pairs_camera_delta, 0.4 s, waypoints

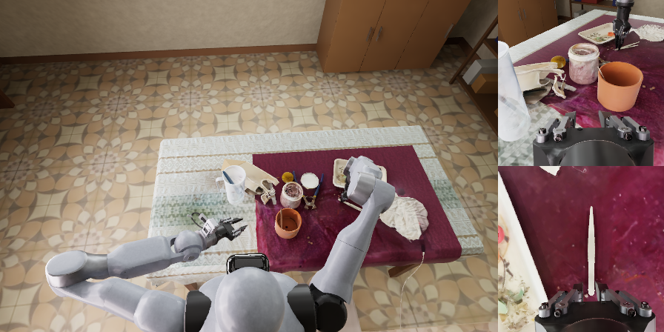R 463 167 1411, 1 55 84, -52 71 -46, 19. L -22 240 1201, 64 -11 76, 62 65 -43, 35. Camera 1281, 0 -55 -83

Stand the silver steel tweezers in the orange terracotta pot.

R: position x=-1 y=+3 z=-1 rotation rx=-0.4 ry=+0.1 rz=+0.3 grip=-19 | L: position x=+0 y=+0 z=+0 rotation rx=+0.0 ry=+0.0 rz=+0.1 grip=+1
